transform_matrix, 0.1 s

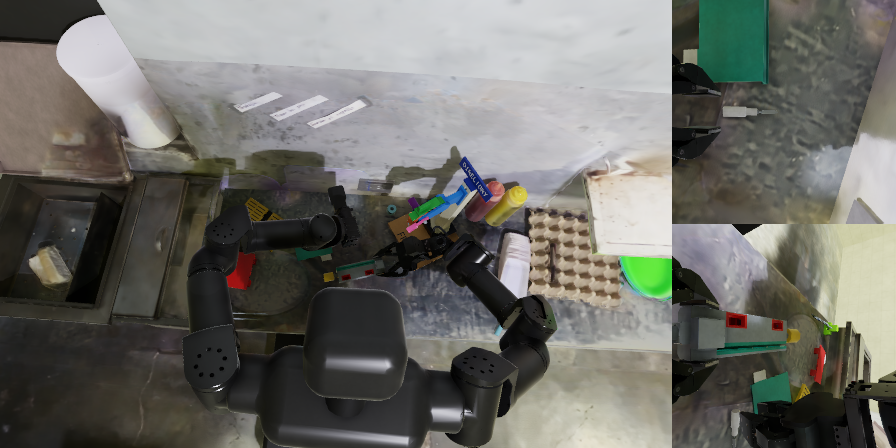R 350 -97 75, -26 82 -51, 95 30 -1, 48. L 440 26 58, 15 5 -99, 33 -95 0, 29. Camera 37 29 1284, 34 2 -94, 8 -100 1
right matrix: -0.144 0.955 -0.260 0.350 0.487 0.297 0.821 -0.097 0.861 -0.009 -0.508 0.075; gripper: 0.048
left matrix: 0.934 0.327 0.145 0.440 0.323 -0.945 0.048 0.026 0.153 0.002 -0.988 0.058; gripper: 0.029

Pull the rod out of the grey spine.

right matrix: -0.150 0.956 -0.254 0.353 0.481 0.295 0.826 -0.096 0.864 0.001 -0.503 0.086; gripper: 0.003
left matrix: 0.934 0.326 0.145 0.439 0.323 -0.945 0.048 0.026 0.153 0.002 -0.988 0.058; gripper: 0.030
